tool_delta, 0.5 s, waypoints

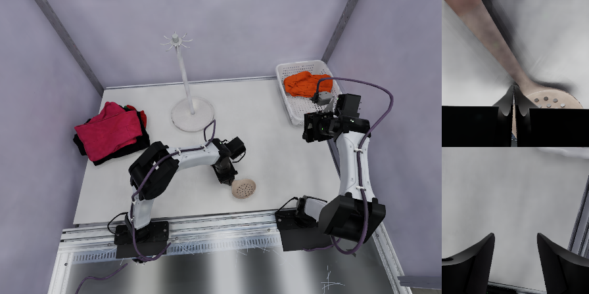R 327 732 458, -17 78 60, 97 1 25, 50. L 21 916 338, 10 99 6, 91 -12 39, 0. Camera 932, -1 87 48, 100 1 0

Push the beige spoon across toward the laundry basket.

R500499500499500500500 L505564508503499496500
